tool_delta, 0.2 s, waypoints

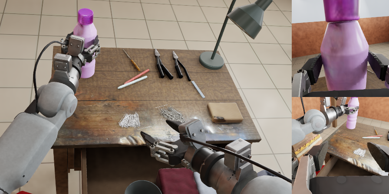R 107 575 501, -54 34 77, 81 -4 59, 71. L -100 629 908, 12 0 99, 99 0 -12, 70. Camera 817, 10 69 72, 99 -15 0

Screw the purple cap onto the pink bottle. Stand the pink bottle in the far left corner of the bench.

R500500500500500500501 L497486525501499499459
